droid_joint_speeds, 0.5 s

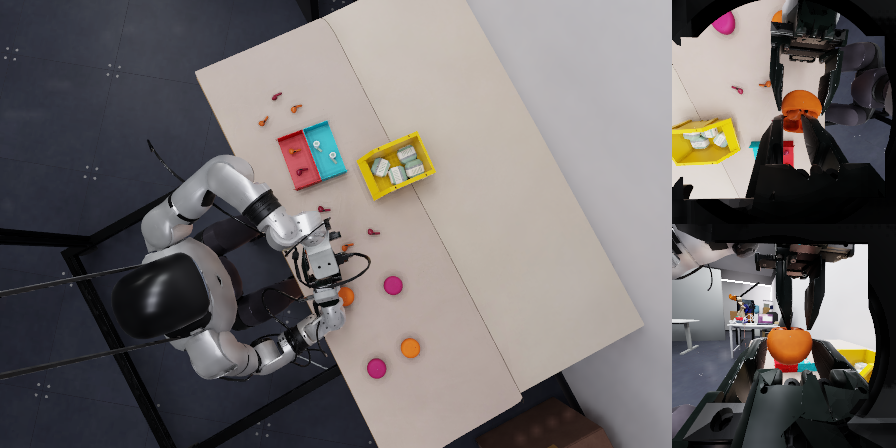R joints -18 -22 8 7 41 -9 70, 257 -26 149, 17 95 25, 98 -18 3, 49. L joints -124 33 -87 6 -52 65 -64, 270 -15 176, 1 -17 -99, -100 9 -3, 20. Camera 290 -60 1077, 3 8 -100, 92 -40 0

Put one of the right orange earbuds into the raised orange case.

[0.00, 0.00, 0.00, 0.00, 0.00, 0.00, 0.00, 0.93, -0.03, 0.12, -0.02, -0.04, 0.02, -0.10, -0.10, 0.82]
